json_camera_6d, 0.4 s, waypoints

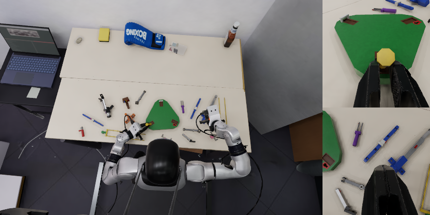R 235 45 964, -20 -34 92, 96 -25 12, 0. L -80 102 1069, 79 -41 45, 56 78 -27, 10. Camera 1079, 1 -33 -94
{"right": {"position": [0.235, 0.045, 0.964], "rotation": [-0.191, -0.907, -0.374, 0.960, -0.252, 0.121], "gripper": 0.000}, "left": {"position": [-0.080, 0.102, 1.069], "rotation": [0.244, -0.469, -0.849, 0.560, 0.783, -0.271], "gripper": 0.010}}

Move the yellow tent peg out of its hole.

{"right": {"position": [0.238, 0.042, 0.961], "rotation": [-0.189, -0.904, -0.384, 0.962, -0.249, 0.115], "gripper": 0.000}, "left": {"position": [-0.089, 0.101, 1.045], "rotation": [0.239, -0.467, -0.851, 0.560, 0.783, -0.272], "gripper": 0.000}}
